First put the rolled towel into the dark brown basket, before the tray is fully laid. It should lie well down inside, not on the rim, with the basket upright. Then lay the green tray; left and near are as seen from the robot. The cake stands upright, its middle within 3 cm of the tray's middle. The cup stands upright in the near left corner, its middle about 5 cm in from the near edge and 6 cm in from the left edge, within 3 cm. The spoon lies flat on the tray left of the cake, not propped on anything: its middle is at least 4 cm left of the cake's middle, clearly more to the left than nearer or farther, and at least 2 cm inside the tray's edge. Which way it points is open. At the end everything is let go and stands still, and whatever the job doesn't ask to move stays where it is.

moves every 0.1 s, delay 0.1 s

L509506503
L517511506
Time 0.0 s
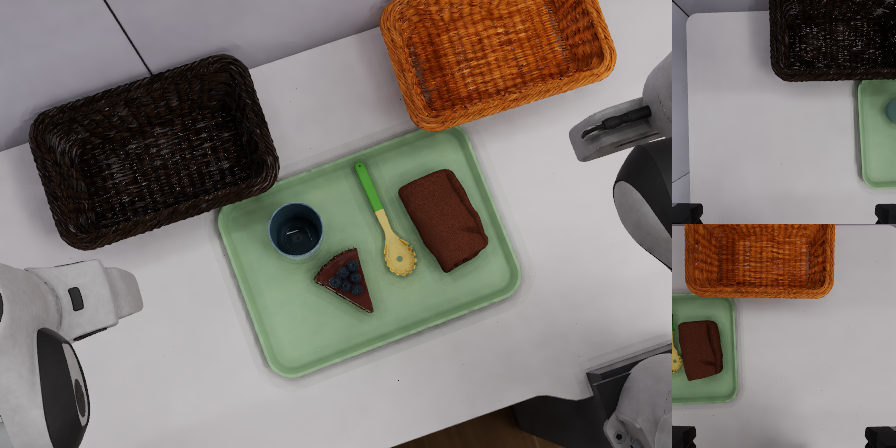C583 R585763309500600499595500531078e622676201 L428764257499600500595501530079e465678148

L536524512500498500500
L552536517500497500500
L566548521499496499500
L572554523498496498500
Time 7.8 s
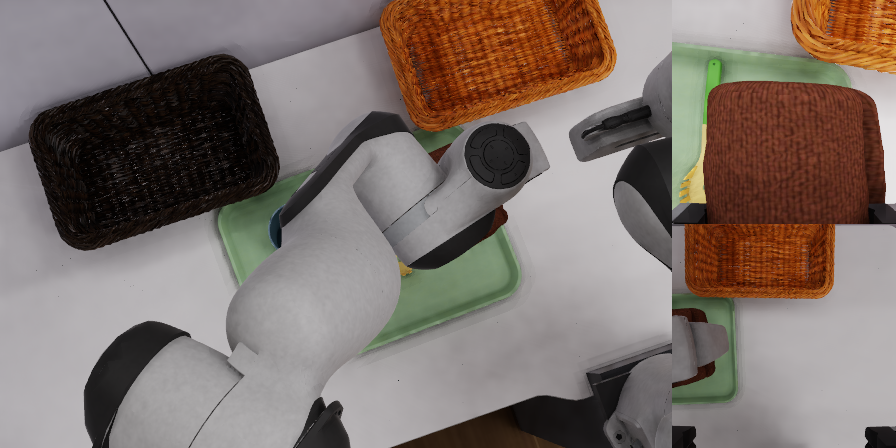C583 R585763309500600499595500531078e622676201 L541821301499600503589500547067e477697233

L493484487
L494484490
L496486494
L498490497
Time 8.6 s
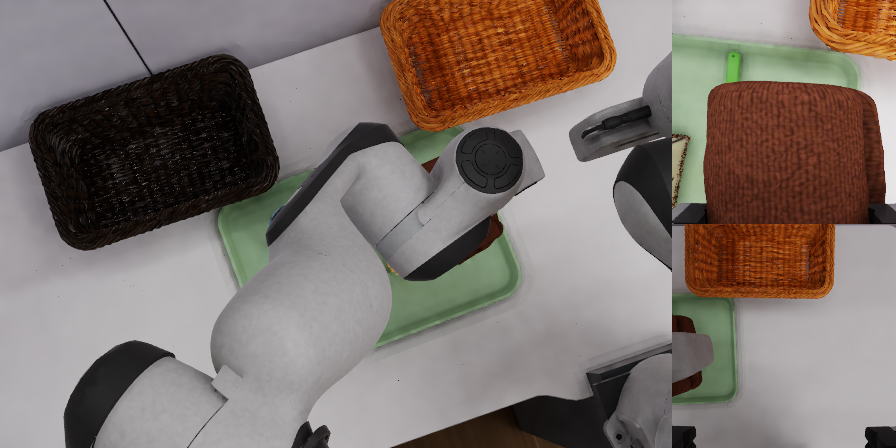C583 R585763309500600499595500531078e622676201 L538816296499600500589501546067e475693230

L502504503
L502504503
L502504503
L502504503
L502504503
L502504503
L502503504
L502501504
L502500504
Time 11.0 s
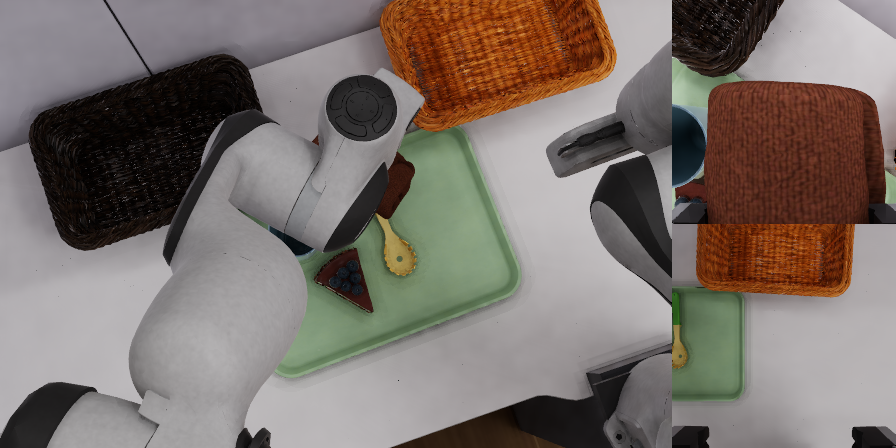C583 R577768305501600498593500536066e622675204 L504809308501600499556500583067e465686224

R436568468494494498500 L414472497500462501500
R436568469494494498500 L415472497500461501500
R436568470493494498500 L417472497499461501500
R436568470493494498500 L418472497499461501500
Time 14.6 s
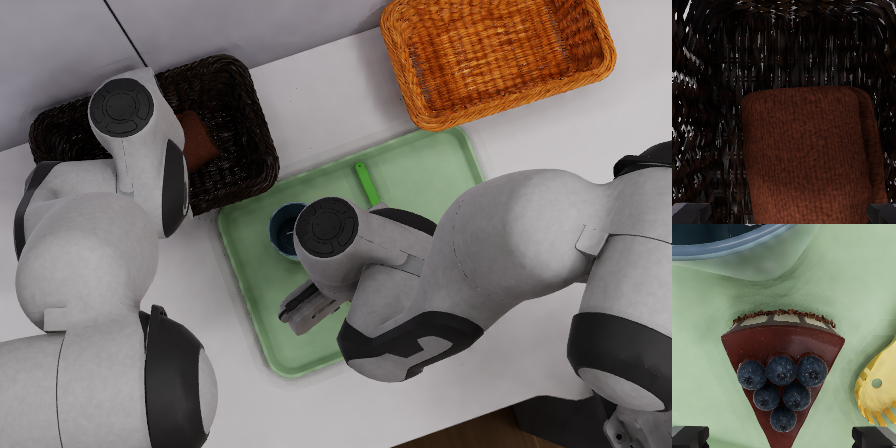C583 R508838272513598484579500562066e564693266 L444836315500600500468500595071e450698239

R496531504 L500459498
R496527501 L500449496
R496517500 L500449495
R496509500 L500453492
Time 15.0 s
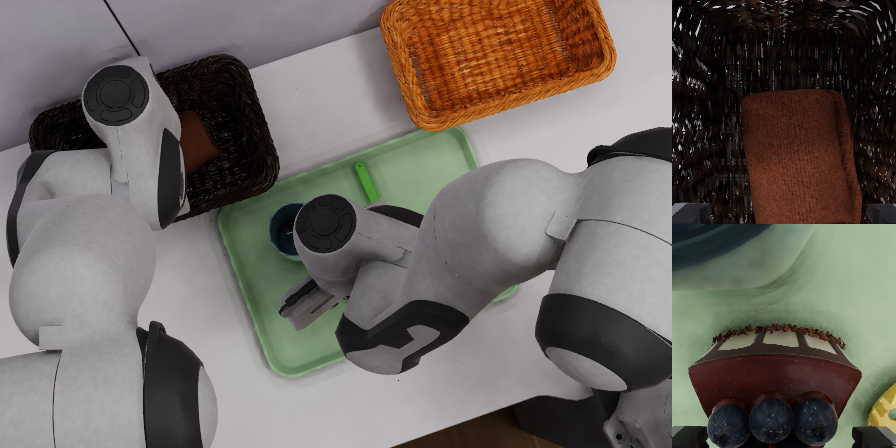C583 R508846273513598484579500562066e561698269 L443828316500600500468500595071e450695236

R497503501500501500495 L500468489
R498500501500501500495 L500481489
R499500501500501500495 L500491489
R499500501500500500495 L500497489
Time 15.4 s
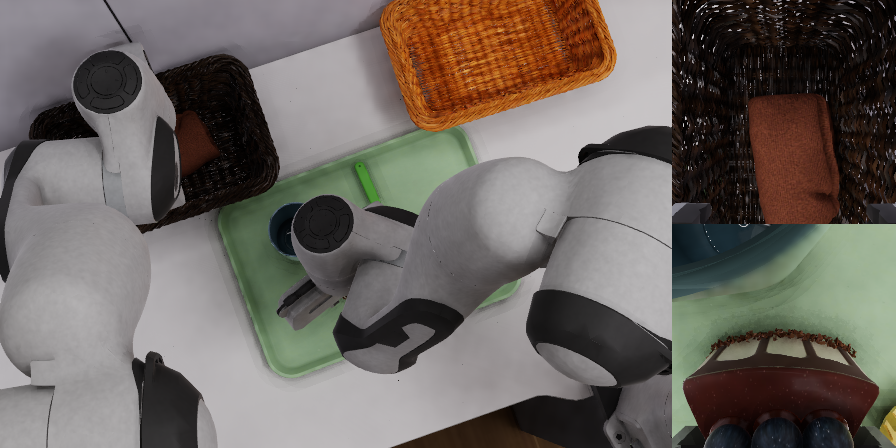C583 R507847273513598483579500562059e559700269 L443818317500600500468500595071e451690230

R500500500500500500495 L500497489
R500500500500500500495 L500497490
R500500500500500500495 L500496492
R500500500500500500495 L500495494
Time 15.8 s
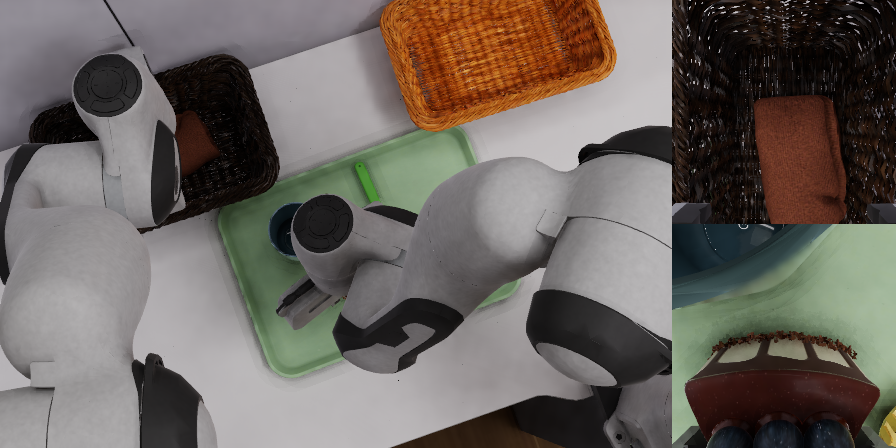C583 R507847273513598483579500562050e559700269 L443819315500600499468500595071e451689230

R500500500500500500495 L500495497
R500500500500500500495 L500497498
R500500500500500500495
R500500500500500500495
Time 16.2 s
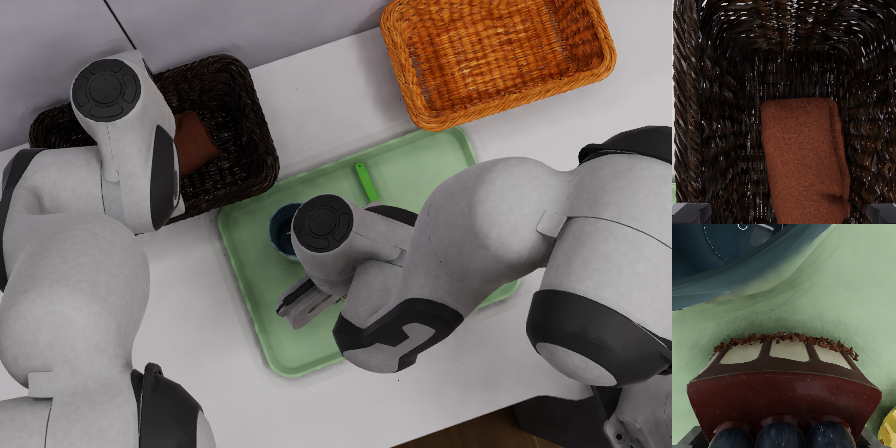C583 R507847274513598484579500562048e559700269 L444817314500600500468500595071e451688228

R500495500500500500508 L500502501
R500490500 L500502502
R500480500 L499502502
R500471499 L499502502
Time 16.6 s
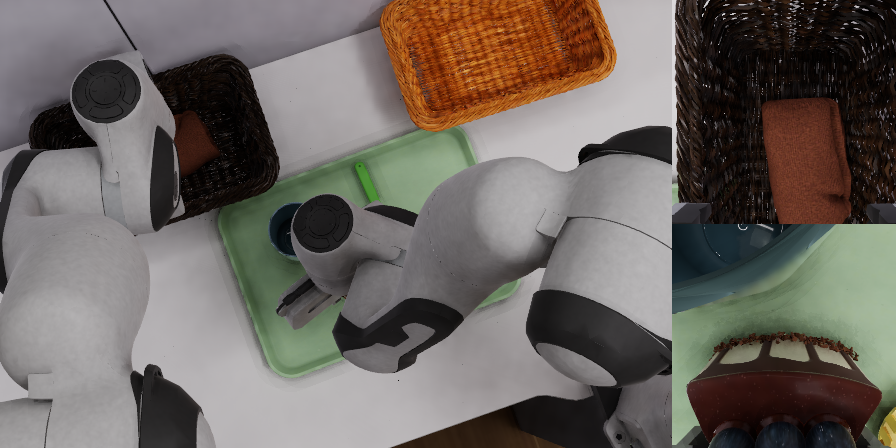C583 R507847274512598484579500562048e560699269 L444817314500600500468500595071e451688228

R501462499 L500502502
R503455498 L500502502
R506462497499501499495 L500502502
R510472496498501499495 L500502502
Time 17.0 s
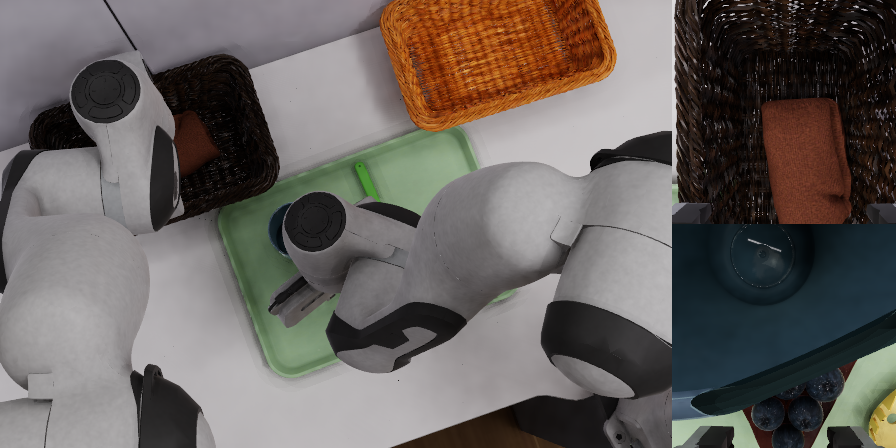C583 R504840274512598485578500562042e562696267 L444817314500600500468500595071e451688228

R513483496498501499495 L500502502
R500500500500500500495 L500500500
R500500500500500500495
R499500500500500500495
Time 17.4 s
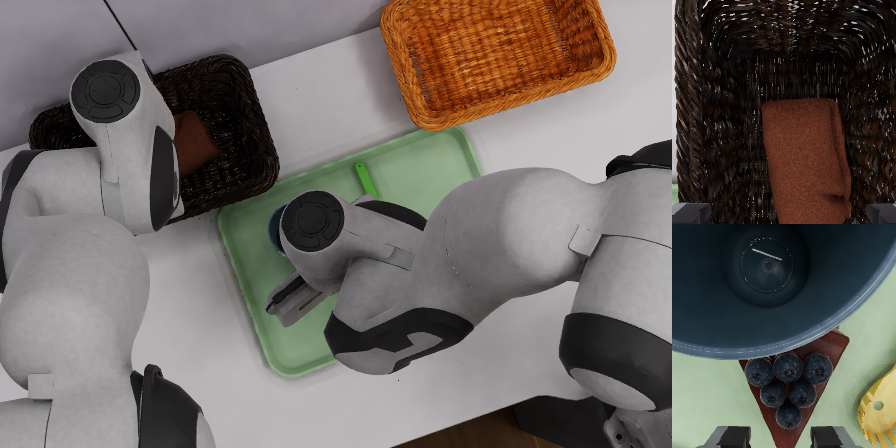C583 R504837275512598486578499562021e564693265 L444817314500600500468500595071e451688228

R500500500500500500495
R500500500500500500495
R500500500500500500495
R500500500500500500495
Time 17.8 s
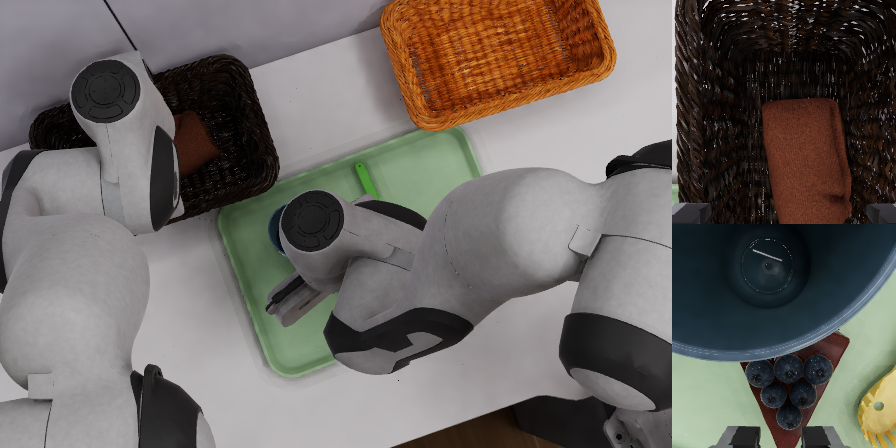C583 R504837275512598486578499562015e564693265 L444817314500600500468500595071e451688228

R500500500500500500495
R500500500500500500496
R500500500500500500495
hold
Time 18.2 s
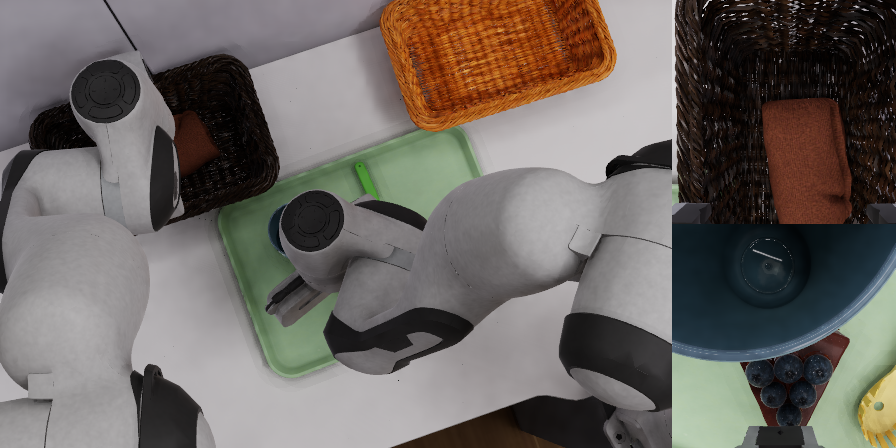C583 R504837275512598486578499562000e564693265 L444817314500600500468500595071e451688228

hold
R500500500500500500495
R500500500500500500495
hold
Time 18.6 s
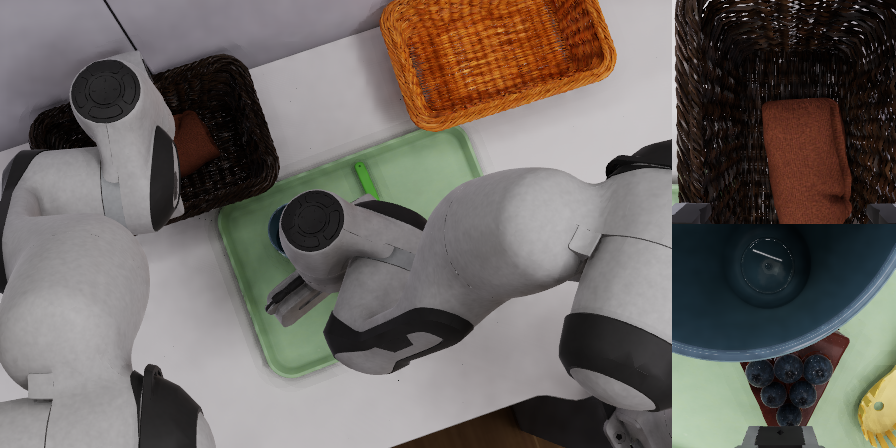C583 R504837275512598486578499562000e564693265 L444817314500600500468500595071e451688228

hold
R502494500
R503488501500500500508
R510480503500500500540
R518472506500500500540
R536464511500500500540 L510500497500503500495
R554457514499500499540 L519500494500506500495
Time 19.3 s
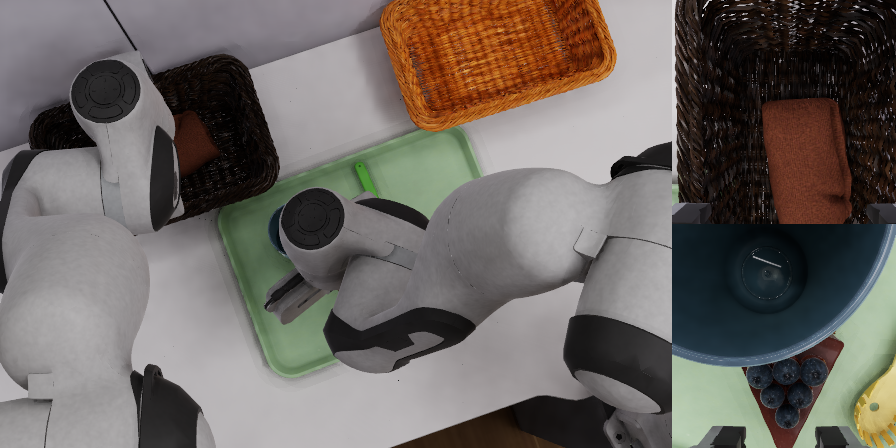C583 R504834276511599487578499562039e566691264 L444817314500600500468500595071e451688228

R574454518498499499532 L539500487499511500495
R586453520498499500517 L556500480499516500495
R592455520 L571499473498520500495
R595457519 L577497469499523500495
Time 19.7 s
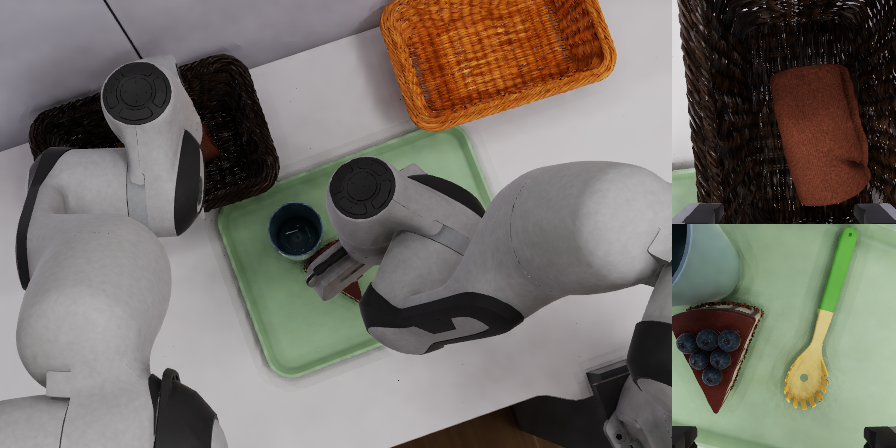C583 R520825284512598487579499561077e577682261 L454819312501600498478502598054e454688228

R589461515 L578494466499525501495
R581464512 L575492466500526501495
R566470508 L566496468501524502500
R553476504 L557500471501522503500
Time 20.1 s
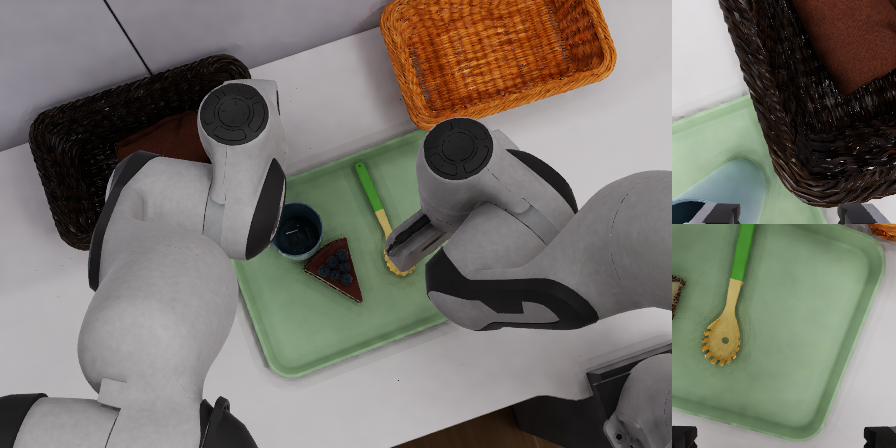C583 R542816291512598487579499561077e591674252 L480819304502600495502505600049e461687226

R536483499 L536509479501516503495
R523489495 L519516486502511503495
R514493493 L505514493502506502500
R511496493 L498513498503504502500
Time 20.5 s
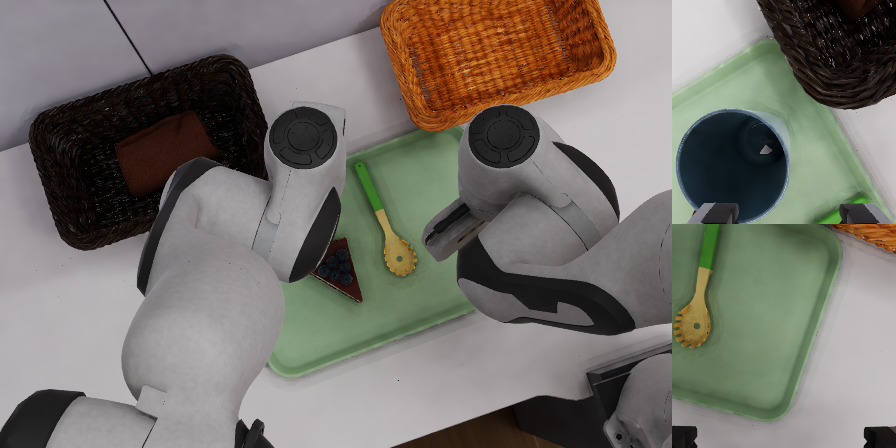C583 R551811293512599488579498561077e597671246 L493821298501600493517506598046e465687225

R510496493 L497509500503503501500
R509496495 L497507501503502501500
R507496497 L497505501503502501500
R504496498 L497505501503502501500
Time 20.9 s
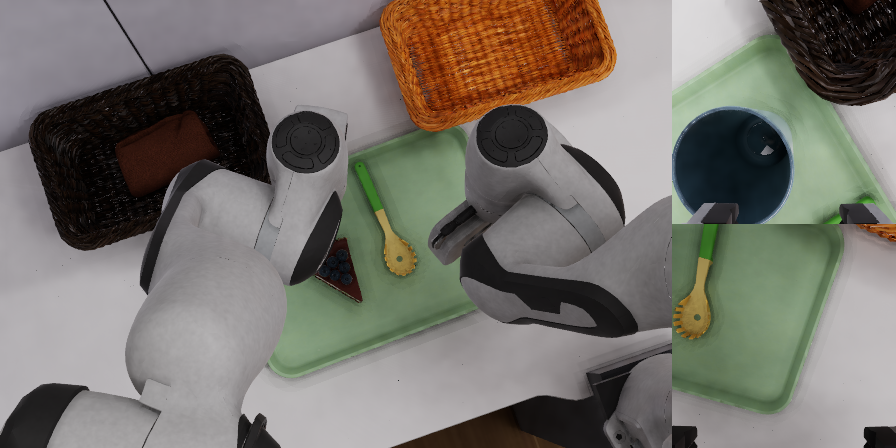C583 R553811292512598486579500562077e598671245 L494822297500600494518506598046e465687226

R501498499 L496505500
L497504499
L498502499
R498502500
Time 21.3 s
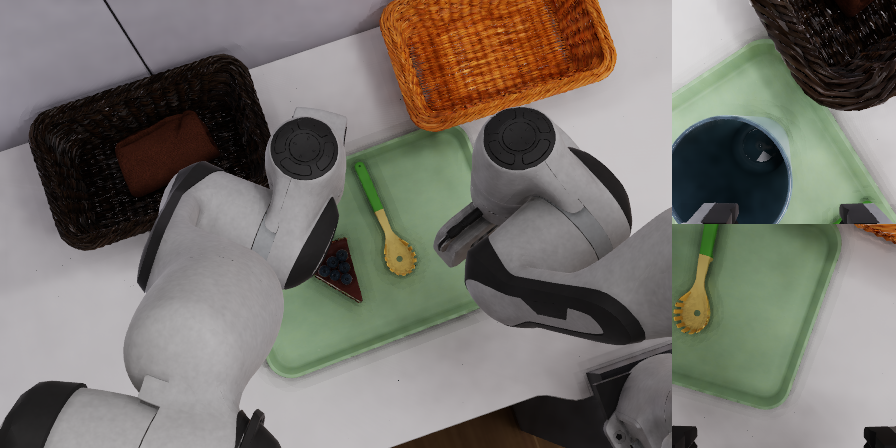C583 R554810291511598486578500562077e599670243 L492824298499600496520504598046e465688226

R499502501 L502499500
R499502501 L503498500
R499502501 L502499500
R499502501
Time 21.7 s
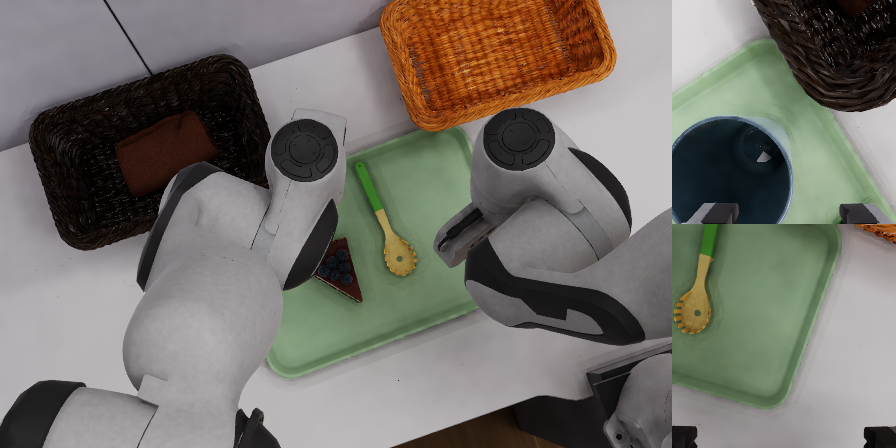C583 R554810291511598486578500562077e599670243 L493824297499600496519504598046e465688227

R499502501
R499502500
R499502500 L496507501
R499502500 L492515502
R499502500 L491523502499500501500
R499502500 L491531501
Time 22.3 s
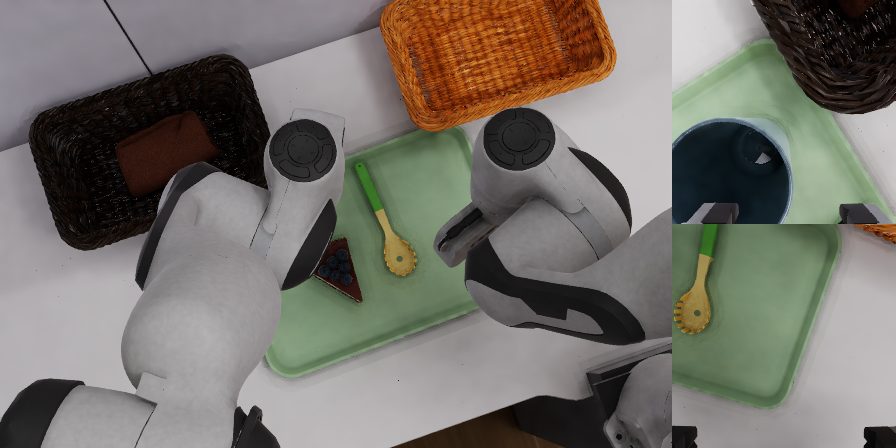C583 R554810291511598486578500562077e599670243 L492825298500600496519504598046e465688227

R498502501 L493529502
R498501501 L496525503
R498501501 L498516505500501501495
R498500502 L499509507500501501495
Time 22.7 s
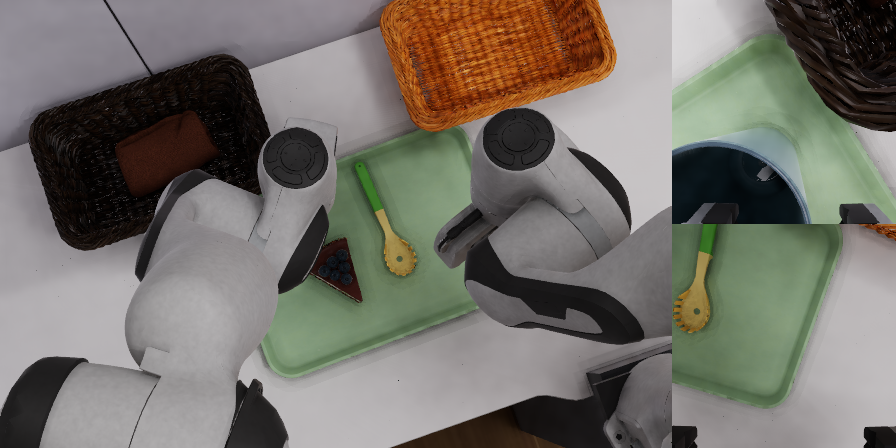C583 R554810291512598486578500562077e599671243 L490832296499600495519505598046e465692232

R498499502 L499504507501500501494
R498499502 L499502507501500501494
R498500501 L499502507501500501494
L499502506500500501494
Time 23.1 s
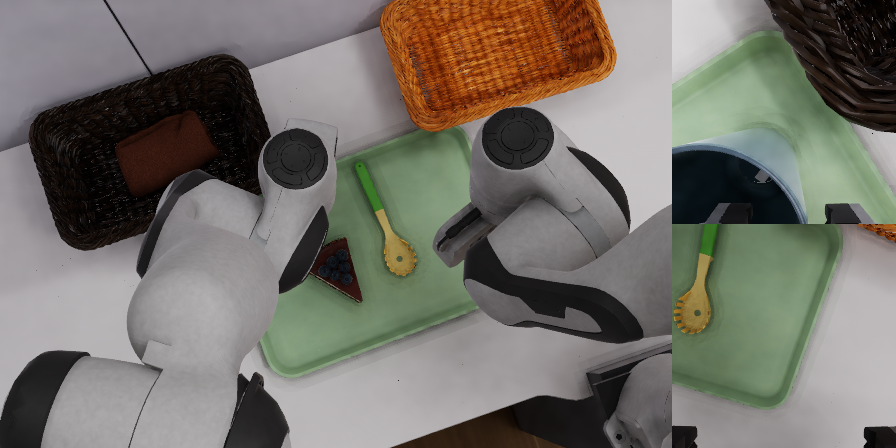C583 R553810291511598486578500562077e599671243 L490833296500600495519505598028e465693233

L499503505500500501494
L500503503500501501494
L501503501500501501495
L502502500500501500494
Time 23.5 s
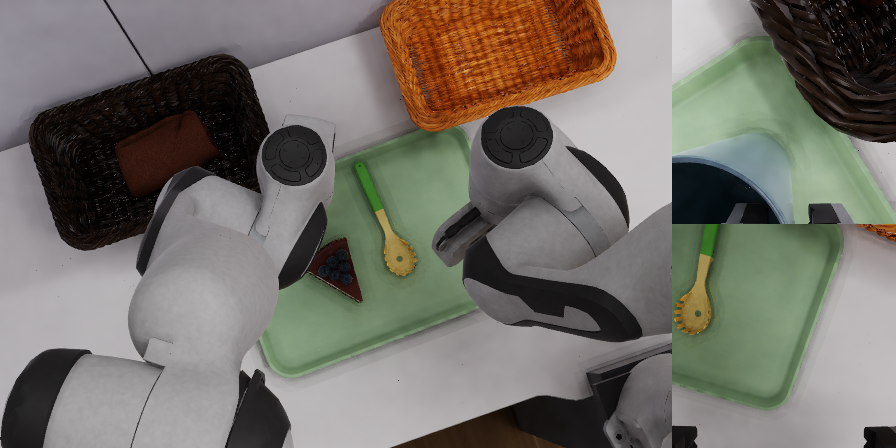C583 R553810292511598486578500562077e599671244 L490834298499600496519504598018e465693233

L501500500500500500494
L500499500500500500495
L499499499500500500495
L499499499500500500495
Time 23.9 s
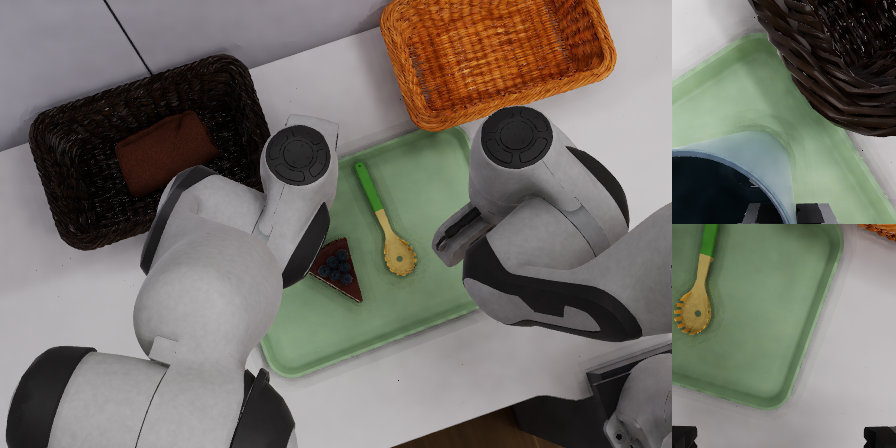C583 R553811292511598486578500562077e599671244 L490834298499600496520505598006e466693233

L499499499500500500495
L500499499500500500495
L500493499500500500507
L500486499
L500474499
L499463499
L499451498
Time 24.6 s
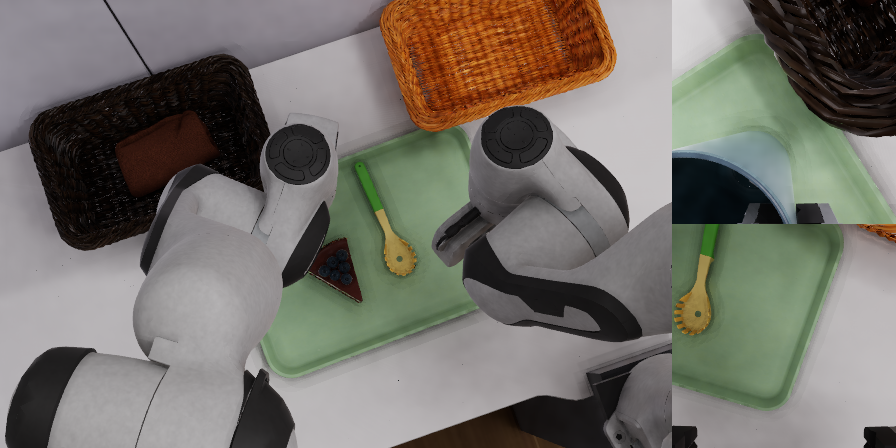C583 R553810292511598486578500562077e599671244 L490832299498600496519504598006e466692232

L499443496
L500453493
L501466490
L501480488498500498500
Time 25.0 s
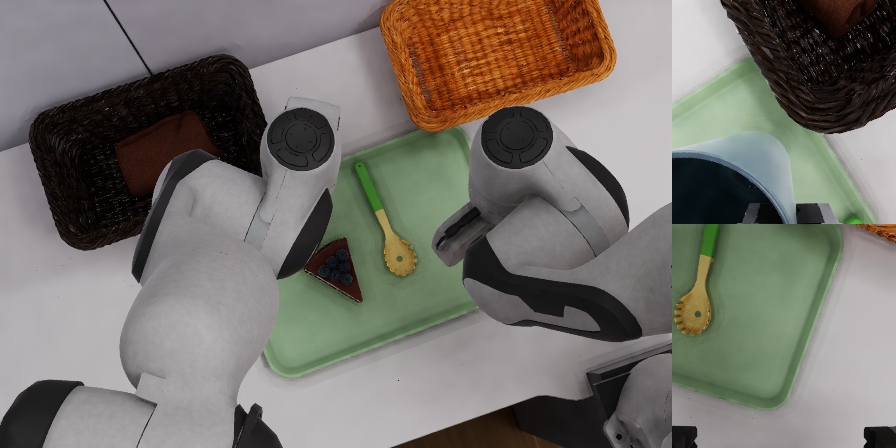C583 R553810292511598486578500562077e599671244 L490822301497600497520503598006e465688227

L500490486497499498500
L500493487497499497500
L500493488498499497500
L500492490
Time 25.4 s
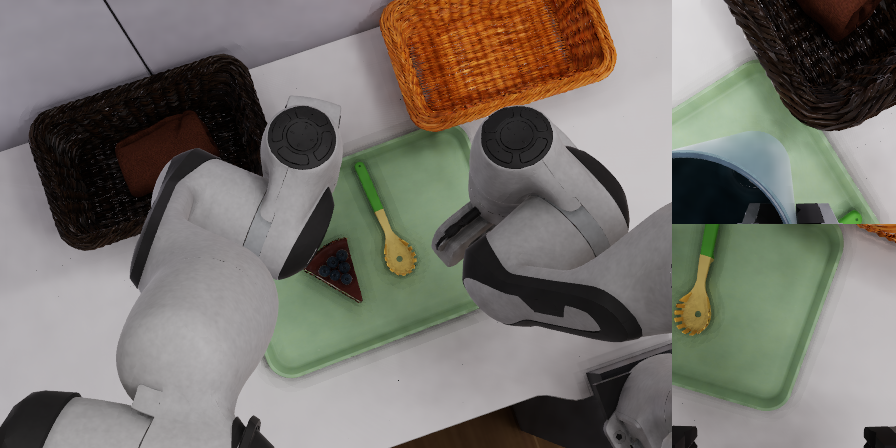C583 R553810292511598486578500562077e599671244 L490820300497600496519504598006e465686225

L499491493
L498493495
L499495498
hold
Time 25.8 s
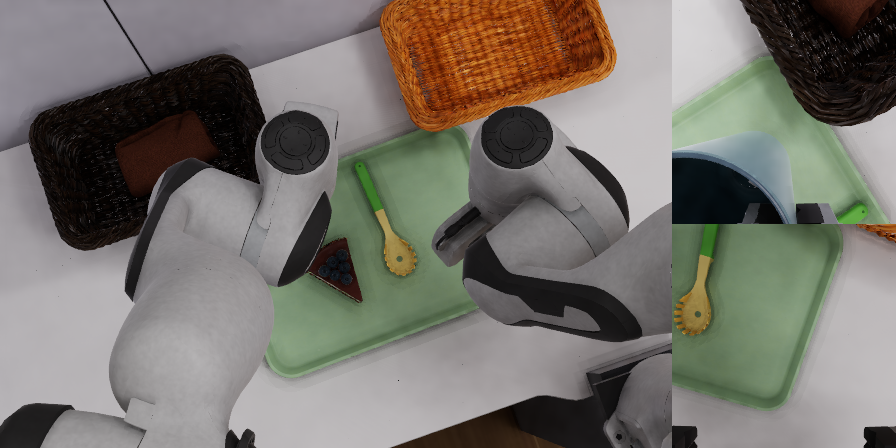C583 R553810292511598486578500562077e599671244 L490818298499600496519505598006e464685223

hold
L501503502
L501503502
L501503502
L501503502
L501503502
L501503502
L501503502
L501503502
L502497495499503500500
L503492489499506500500
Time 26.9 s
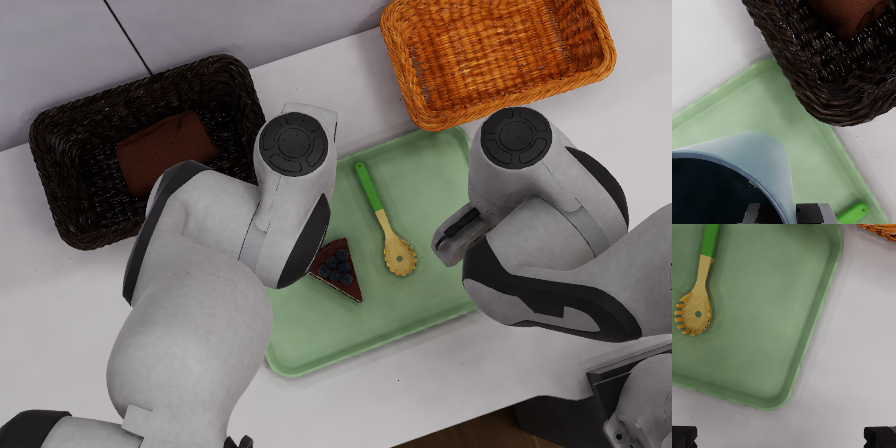C583 R553810291511598486578500562077e599671244 L490817297499600496520505598006e464684221

L507490469500515500500
L509487450500522500500
L510485430501528500500
L510482419502532500500
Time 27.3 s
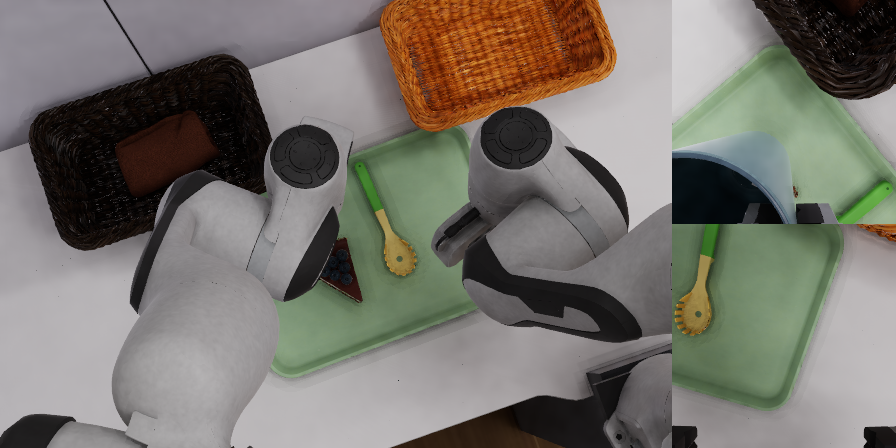C583 R553810291511598486578500562077e599671244 L493818290499600493534507594006e464683219

L507494421504531500500
L504508428504528500500
L500525451504518500500
L498538472504511501500
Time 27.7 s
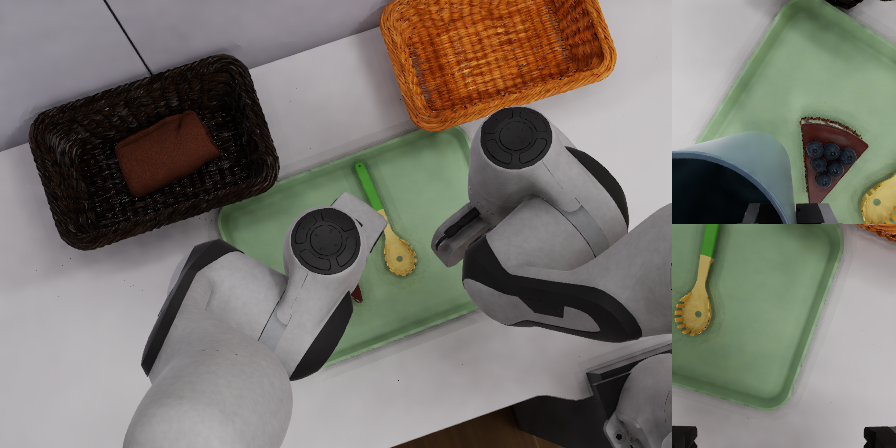C583 R553810291511598486578500562077e599671244 L497820267498600493562507578006e465679211

L497539490503506501500
L499540499502502500500
L501535502
L503528504
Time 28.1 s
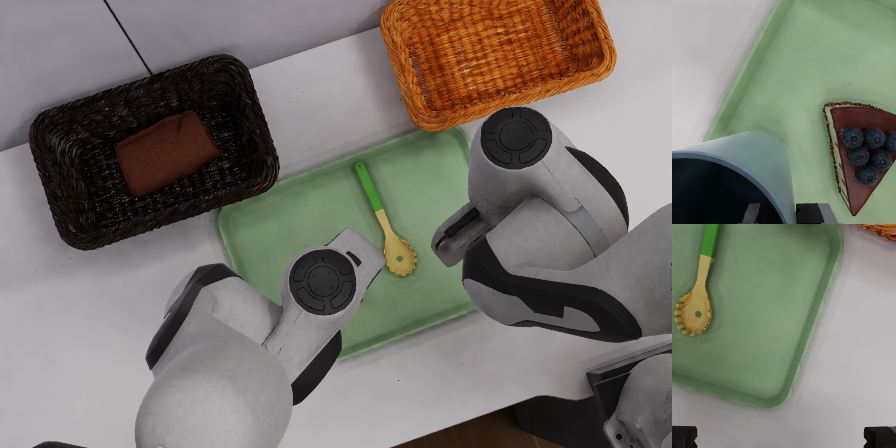C583 R553810291511598486578500562077e599671244 L495828263497600495566506575006e466681215

L504518505
L504510506
L504504506503500501500
L503502505503500501500
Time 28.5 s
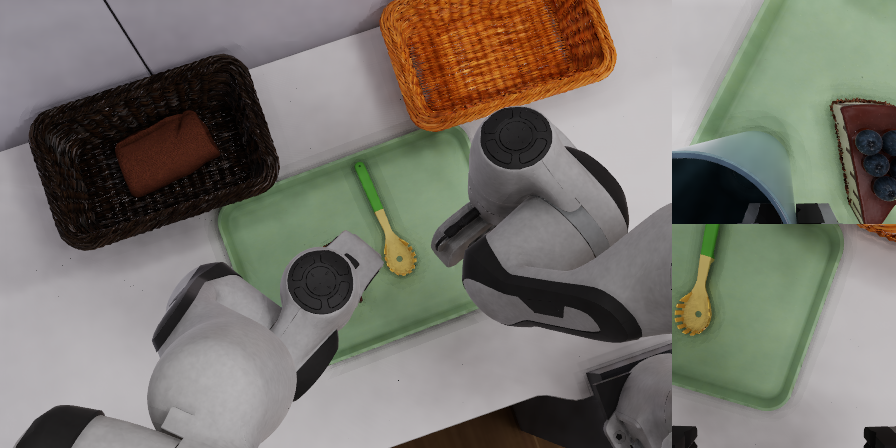C583 R553810291511598486578500562077e599671244 L495833263497600494565506575006e468684221

L503502505503500501500
L503502504
L503502503502501500537
L502502502501501500537
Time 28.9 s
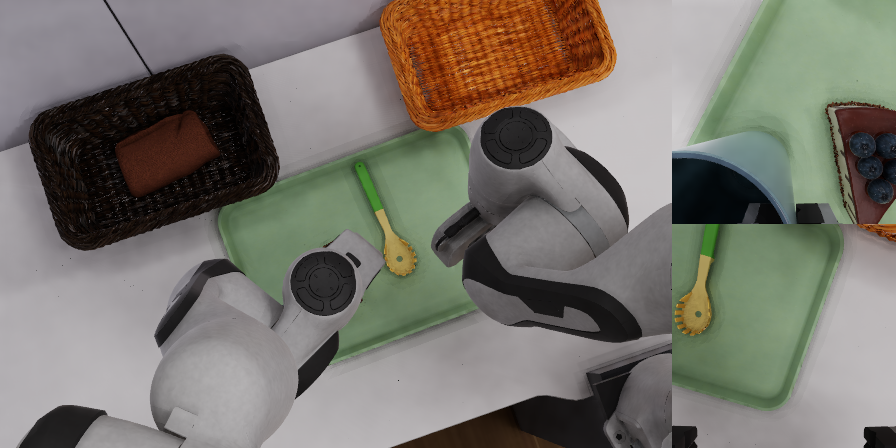C583 R553810291511598486578500562077e599671244 L496833264497600496565505575016e468684221

L501502501500501500527
L500502501500500500505
hold
hold
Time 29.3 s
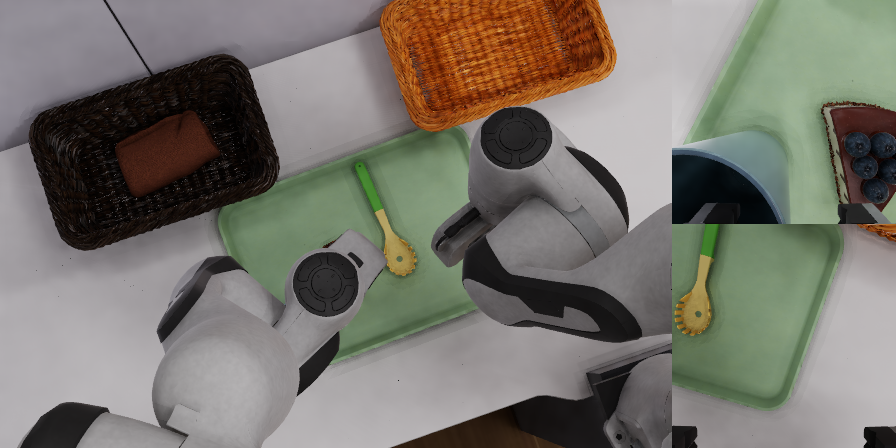C583 R553810291511598486578500562077e599671244 L496833264497600496566505575043e469685221

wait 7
L500493499
L500486499
L496475498
L493464497
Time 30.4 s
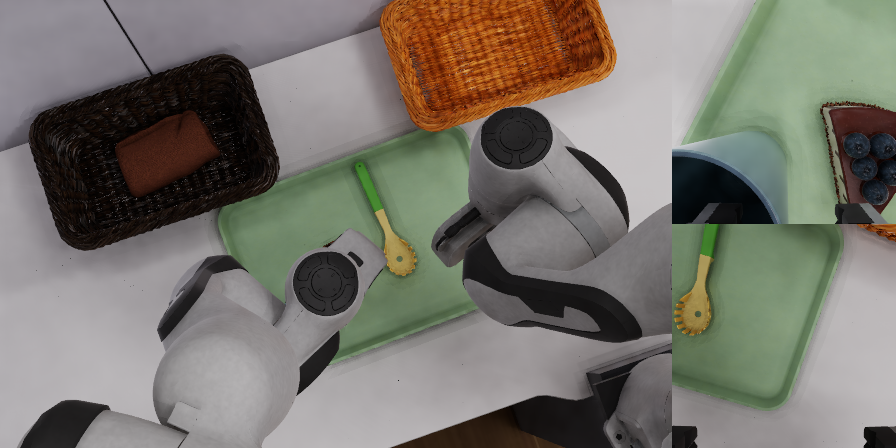C583 R553811291511598486578500562077e599671244 L496833265497600497566505575042e468684221

L472455492
L453448485
R491502498500502499500 L428455476500500501536
R481505495500504499500 L413464468500500501536
